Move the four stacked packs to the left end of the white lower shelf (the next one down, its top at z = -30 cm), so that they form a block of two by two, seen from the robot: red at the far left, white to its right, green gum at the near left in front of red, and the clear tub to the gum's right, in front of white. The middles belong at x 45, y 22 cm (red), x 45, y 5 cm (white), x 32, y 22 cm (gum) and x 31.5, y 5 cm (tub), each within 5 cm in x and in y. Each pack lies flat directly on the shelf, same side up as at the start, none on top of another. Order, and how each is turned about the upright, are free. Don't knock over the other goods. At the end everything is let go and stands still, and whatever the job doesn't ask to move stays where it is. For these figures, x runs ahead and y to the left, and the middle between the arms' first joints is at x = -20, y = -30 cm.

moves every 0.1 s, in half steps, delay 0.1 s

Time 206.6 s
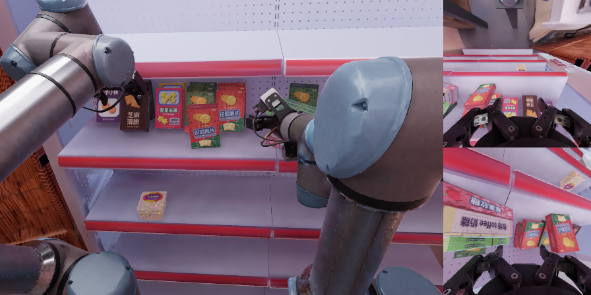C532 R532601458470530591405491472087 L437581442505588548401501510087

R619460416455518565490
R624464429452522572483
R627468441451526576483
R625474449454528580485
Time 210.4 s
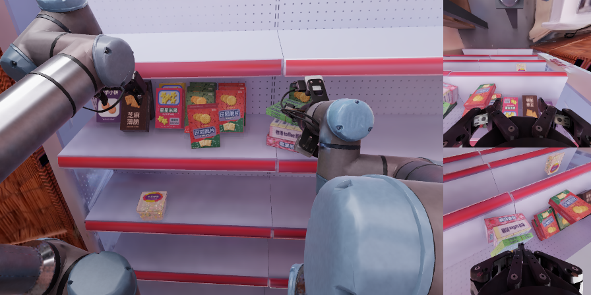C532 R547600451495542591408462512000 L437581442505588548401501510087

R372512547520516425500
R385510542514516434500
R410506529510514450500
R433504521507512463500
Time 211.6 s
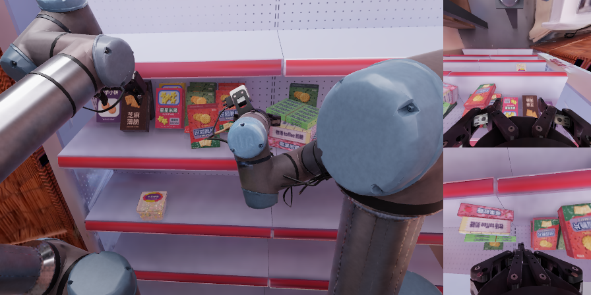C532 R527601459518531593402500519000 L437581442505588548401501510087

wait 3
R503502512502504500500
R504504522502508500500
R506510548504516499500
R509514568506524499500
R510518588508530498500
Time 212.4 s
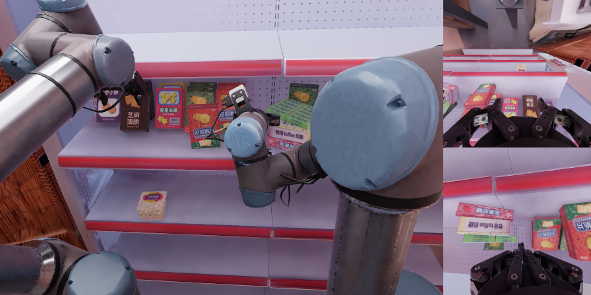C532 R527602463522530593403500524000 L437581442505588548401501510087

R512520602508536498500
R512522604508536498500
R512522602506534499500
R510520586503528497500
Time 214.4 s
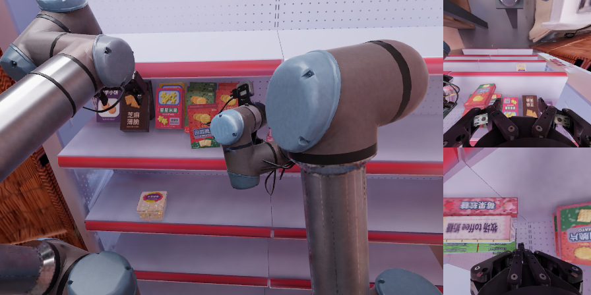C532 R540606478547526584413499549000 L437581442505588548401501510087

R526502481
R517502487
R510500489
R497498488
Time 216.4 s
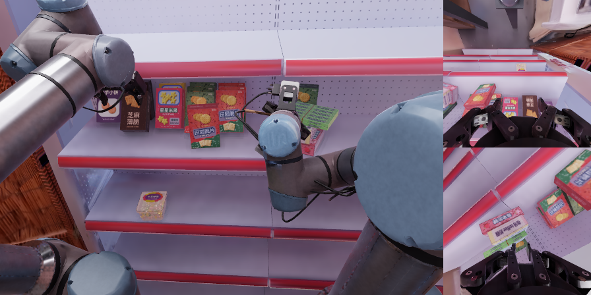C532 R548599450524535590430442541030 L437581442505588548401501510087

R573496446514534587522
R573496446514536587516
R572496449514536587514
R567498454513536583500
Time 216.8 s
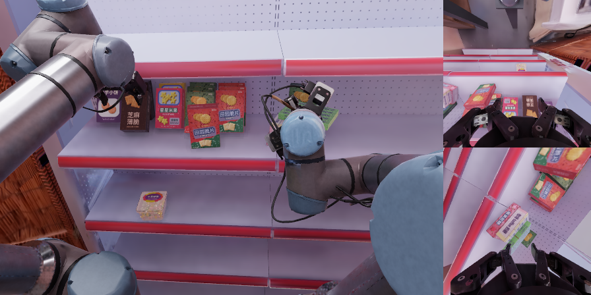C532 R557597444524538589462419545052 L437581442505588548401501510087

R563500457512534579500
R555500463511532567500
R547502467509528560500
R537502474507522544500
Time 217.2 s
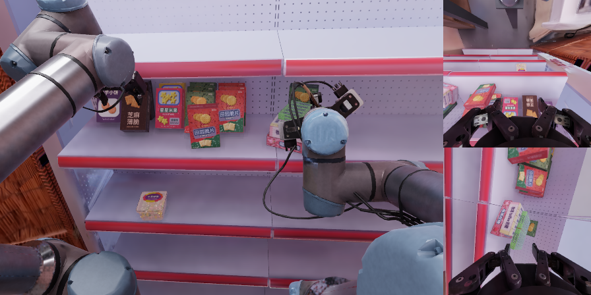C532 R564596439524541588495410543055 L437581442505588548401501510087

R526504481505516534500
R517504487504510522500
R510506491501506512500
R505506495500504506500
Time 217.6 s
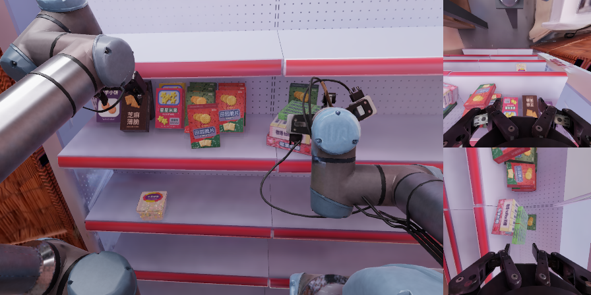C532 R567596437524542588510409541055 L437581442505588548401501510087

R503506495
R501506498
R501504498
R500504498
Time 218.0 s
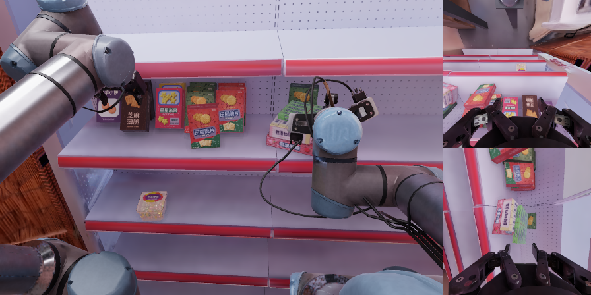C532 R568596437524543587512410541055 L437581442505588548401501510087

hold
hold
hold
hold
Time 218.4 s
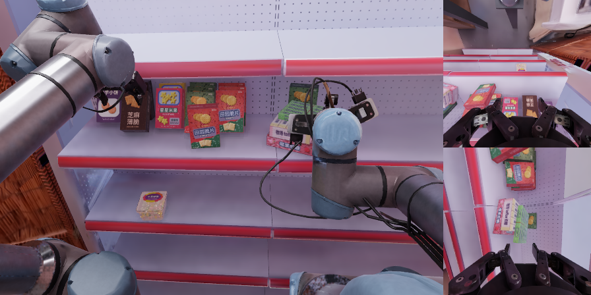C532 R568597436524543587512410541055 L437581442505588548401501510087

hold
R503506512506500499500
R505512521512500497500
R511526543523504494500
R515538560534506489500
R519546576540508488500
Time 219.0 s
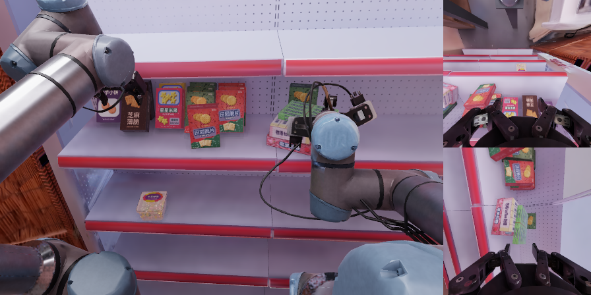C532 R568598440525537589510407536055 L437581442505588548401501510087

R521550583542508487500
R523544583536506489500
R524536578529506493500
R523524573517504496500
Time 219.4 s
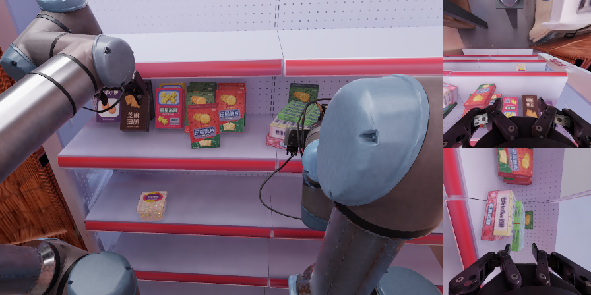C532 R571604450530521593506402520055 L437581442505588548401501510087

R524510570512502497500
R522502562506502499500
R518498553
R514496540
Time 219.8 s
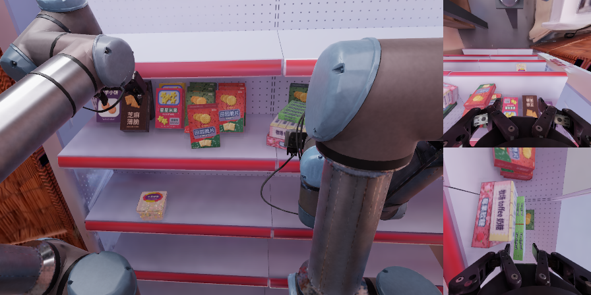C532 R573606458531517594505401516055 L437581442505588548401501510087

R509494527
R506490515504500499480
R502488508506500499480
R500484502506500499463
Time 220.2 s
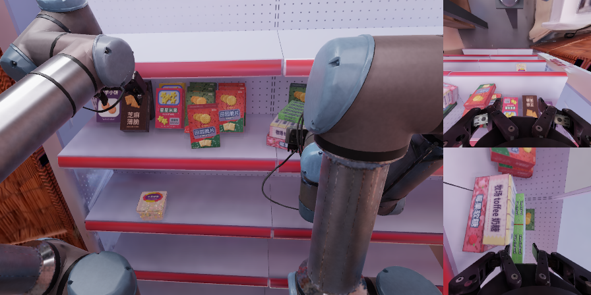C532 R574606460531517594505401516055 L437581442505588548401501510087

R500482500508500498464
R500480498506500499461
R500480498506500499467
R500478498506500499479
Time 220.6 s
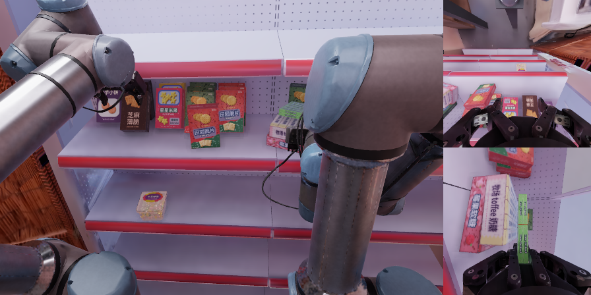C532 R574605460531514594505401514020 L437581442505588548401501510087

R500474498506500499480
R500476498504500499481
R500476500504500499481
R500482502
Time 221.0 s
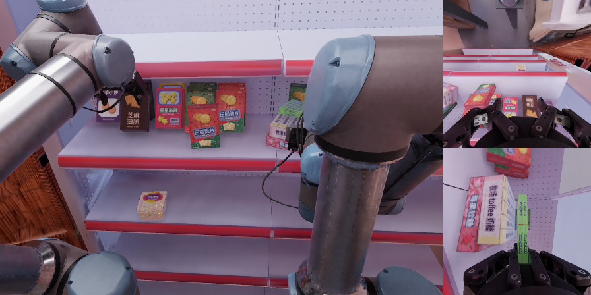C532 R574603460531513594504401512020 L437581442505588548401501510087

R500486502
R500488502
R500490502
R500492502
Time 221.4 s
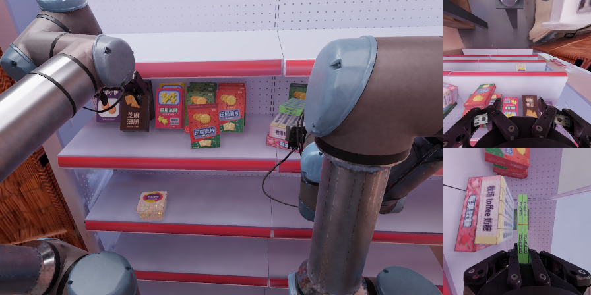C532 R574602460531512594504401512020 L437581442505588548401501510087

R500494502
R500496502
hold
hold
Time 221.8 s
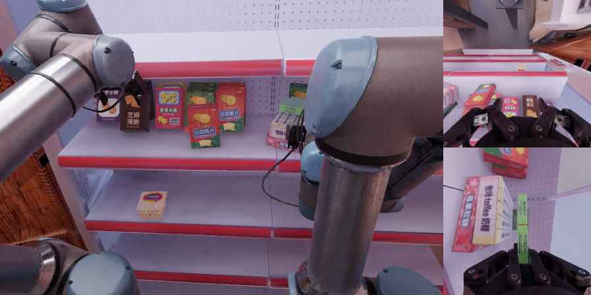C532 R574601460531512594504401511020 L437581442505588548401501510087

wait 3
R496496493
R492492485498498500490
R473482466498490499490
R454476448495482497490
R415478427493466496490
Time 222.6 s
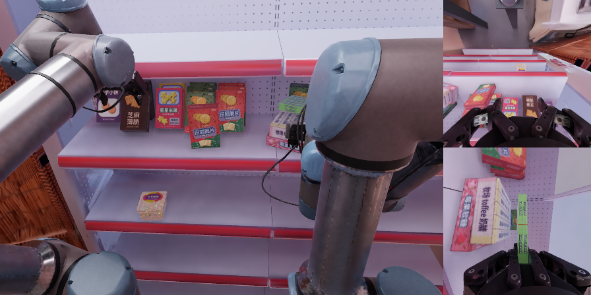C532 R572599458529511595503401511020 L437581442505588548401501510087

R385482412490454494490
R349496402490442492490
R323508397487434491490
R301528400489430488490
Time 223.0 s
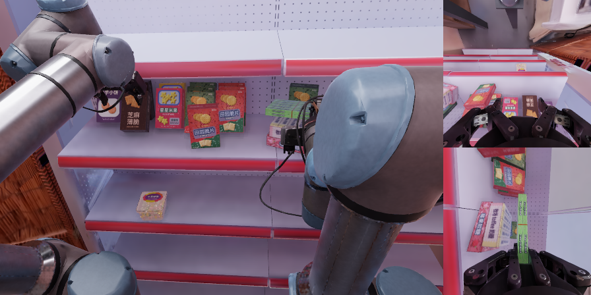C532 R558596448511514598498401514020 L437581442505588548401501510087

R288542404488430486490
R281558409490430486490
R276570415490434484490
R277580421489436482490
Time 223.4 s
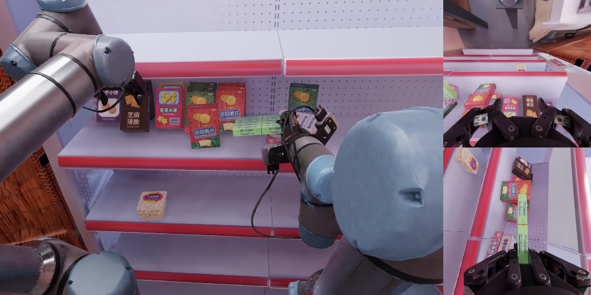C532 R532601437483518597488402516020 L437581442505588548401501510087

R276586425491436480490
R280594430490438476490
R279594435491440473490
R283606442491444471490
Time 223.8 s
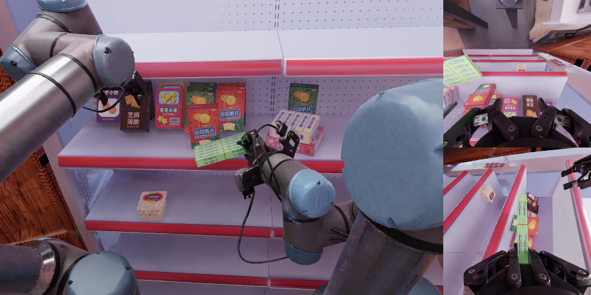C532 R506611428460525588475404516020 L437581442505588548401501510087

R285614450493448471490
R292626462493456473490
R295634474494462475490
R302644491495470479490
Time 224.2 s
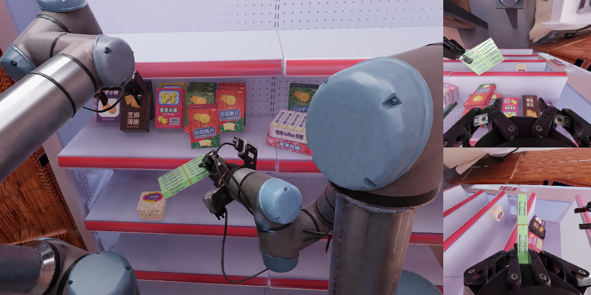C532 R480625423446533578461409512020 L437581442505588548401501510087

R307650506496476483490
R313652529498486490490
R318652547499492496490
R325642576502500508490
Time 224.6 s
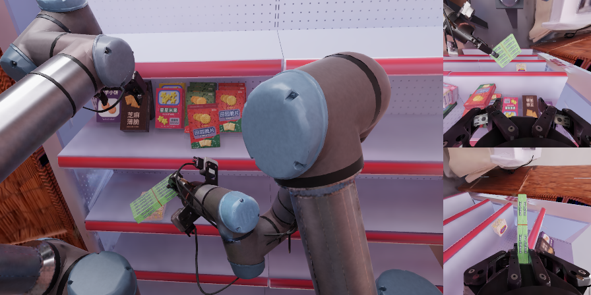C532 R457642425442538572454412510020 L437581442505588548401501510087

R333634598504506516490
R342620623505516528490
R349610644503522536490
R356602655500532541490
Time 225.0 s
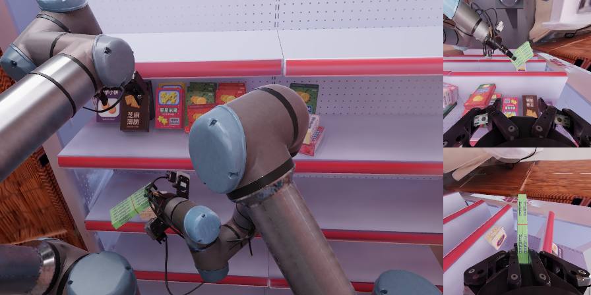C532 R437657438442532575461408510020 L437581442505588548401501510087

R359600660495540545490
R366604646486552541490
R370612630476560537490
R381620601468566529490
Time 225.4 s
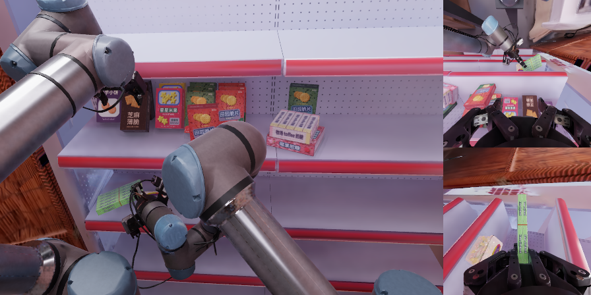C532 R420669457451525584481404518020 L437581442505588548401501510087

R391624575463566524490
R411624554463560516490
R425620538466552511490
R447604528473540507490
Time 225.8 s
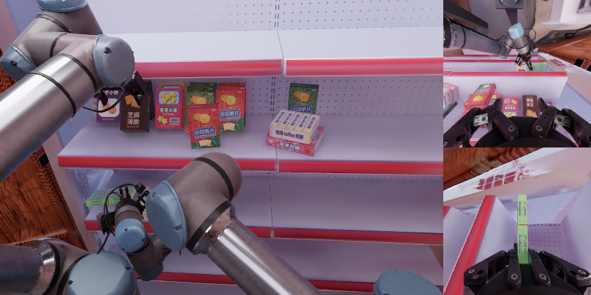C532 R408683467471535589497407536020 L437581442505588548401501510087

R462590522481528505490
R476566512485518500514
R487548505489510497500
R493532496490504492515
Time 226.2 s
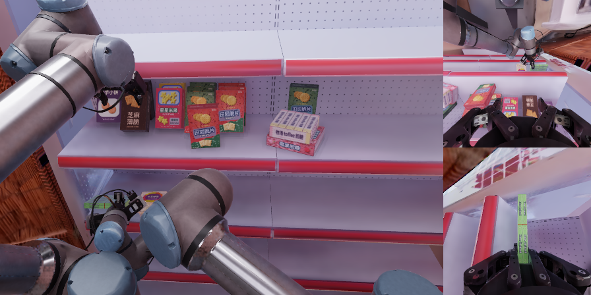C532 R403693469481542589503410543020 L437581442505588548401501510087

R497522488489500488515
R500516484486498485519
R501510479485496483511
R503506472485496483519
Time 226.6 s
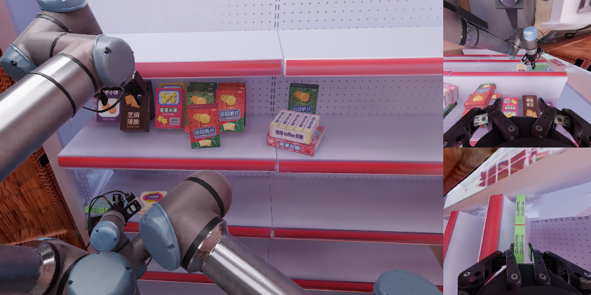C532 R403695468483547587499412547035 L437581442505588548401501510087

R504506466487496483518
R506504457490496486509
R506502451493498489508
R508496444494496493500
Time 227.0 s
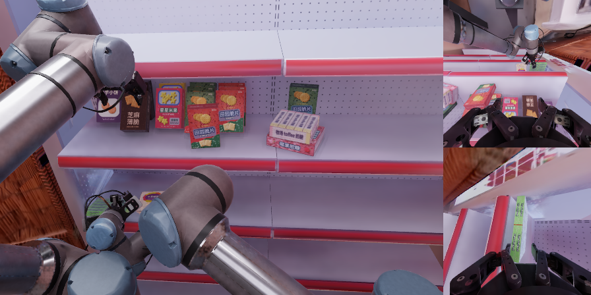C532 R403696465485551584493414551053 L437581442505588548401501510087

R512490441497496497500
R520480441500486498500
R529470443502476500500
R538460447504462501500
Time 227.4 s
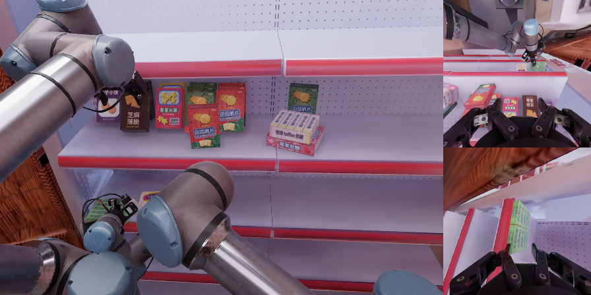C532 R405694458483553583490415552053 L437581442505588548401501510087

R549454448504450501500
R554450453507446502500
R556450453507442502500
R549456459507450502500
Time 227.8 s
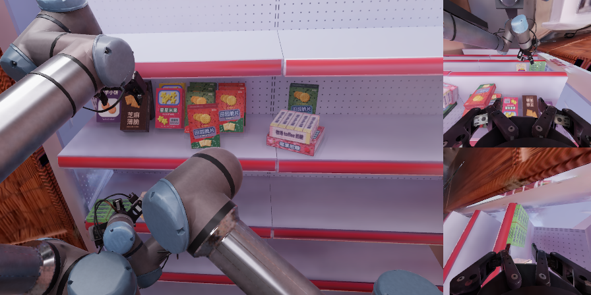C532 R410689452466551579480414547053 L437581442505588548401501510087

R541462465504458501500
R529474476502470501500
R519484485502482500500
R512492491500490500500
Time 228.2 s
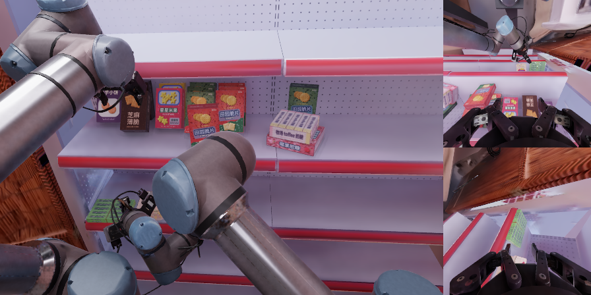C532 R414684448453549573474413541053 L437581442505588548401501510087

R507498494
R505500497
R503502497
R503502497
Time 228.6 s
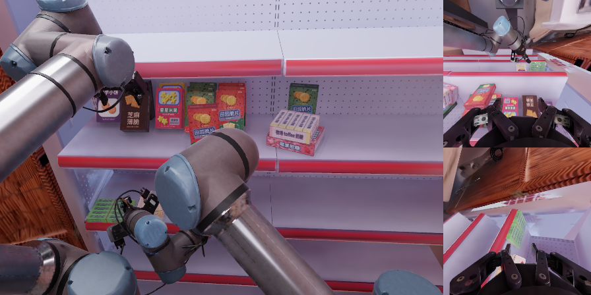C532 R415684448451549572473413541053 L437581442505588548401501510087

hold
hold
hold
hold
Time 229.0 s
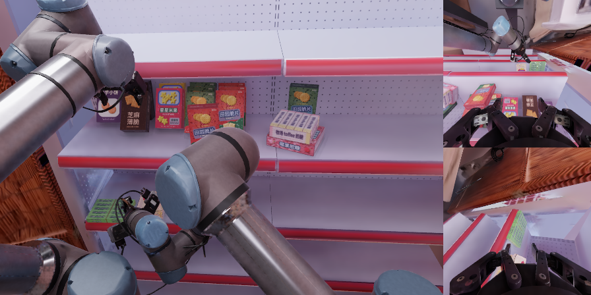C532 R415684447451549572473413541053 L437581442505588548401501510087

hold
R510498498501498498500
R519494495501494496500
R550486487504484491500
R578478480505476486500
R615468466507468480505
R646460457510460473505
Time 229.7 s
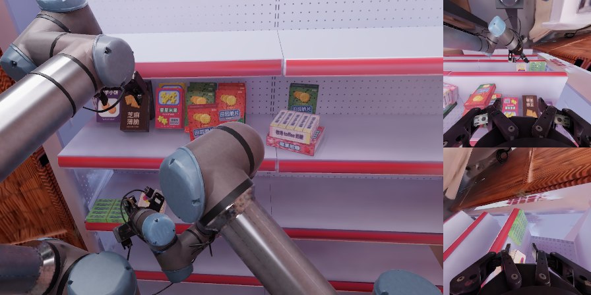C532 R422682446449550570466414538053 L437581442505588548401501510087

R674450445512456468508
R694444436513454464508
R707436431513454462506
R713432427514454459505
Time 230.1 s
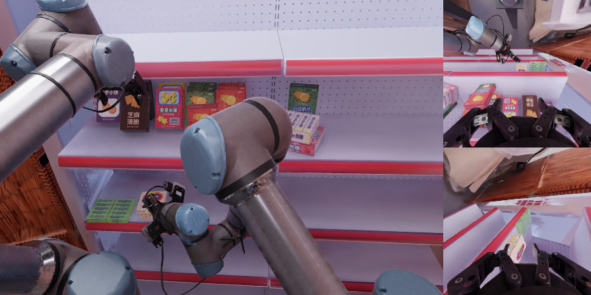C532 R443677440444555562449418526060 L437581442505588548401501510087

R715426427512454458500
R717422428512456458500
R716416430511458456500
R715412435512460458500
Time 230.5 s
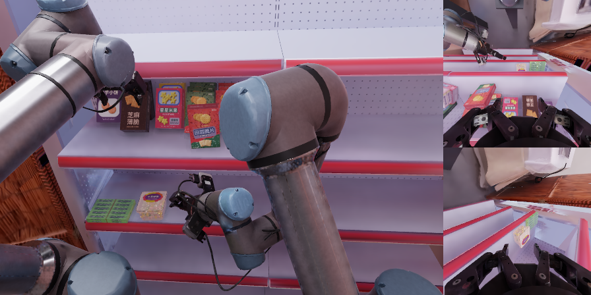C532 R469667432444562555431428510063 L437581442505588548401501510087

R712406442512464458500
R711400446512466460500
R709394455513470462500
R707390462513472464500
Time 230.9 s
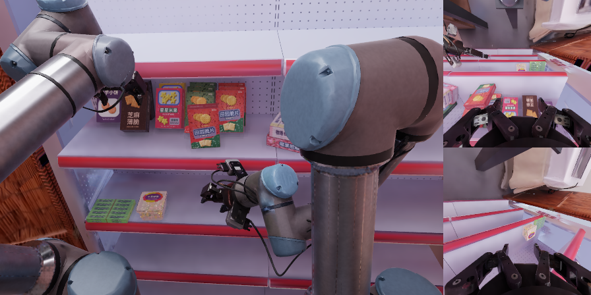C532 R495655426448569550419441496063 L437581442505588548401501510087

R706386472516476467500
R704384481517480469500
R705384493522482472500
R705384503527484475500
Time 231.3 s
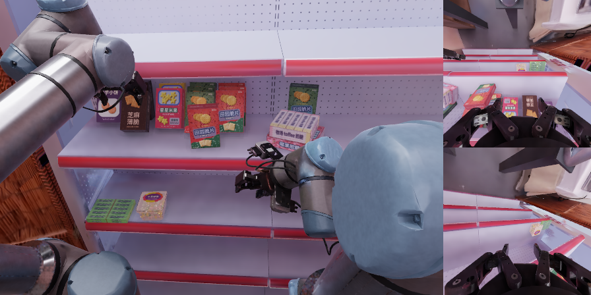C532 R520641423453573550413454484063 L437581442505588548401501510087

R710384523535486477500
R713390534540488477500
R714400553546488478500
R713410567552488478500
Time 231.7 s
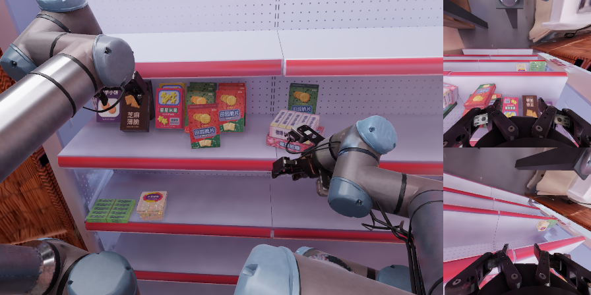C532 R546629427456570557410465473063 L437581442505588548401501510087

R710418587557488479500
R708424602559488481500
R701428618560488483500
R696432629558488485500
